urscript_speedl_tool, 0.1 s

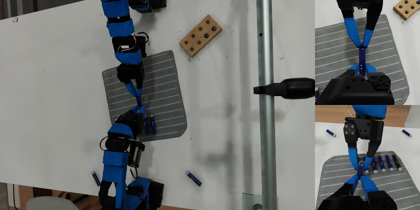R -277 556 -7, -3 50 -87, -100 -8 -2, 4. L -254 576 -52, 1 86 50, 100 0 -2, 11. Camera 665, -34 94 -7, 94 34 0

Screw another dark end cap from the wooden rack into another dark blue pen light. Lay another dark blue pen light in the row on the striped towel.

speedl(in_tool([-0.005, 0.001, -0.002, 0.00, 0.00, 0.75]), a=5) # right
rq_move(255) # right
speedl(in_tool([0.000, 0.000, 0.000, 0.00, 0.00, 0.00]), a=5) # left
rq_move(255) # left
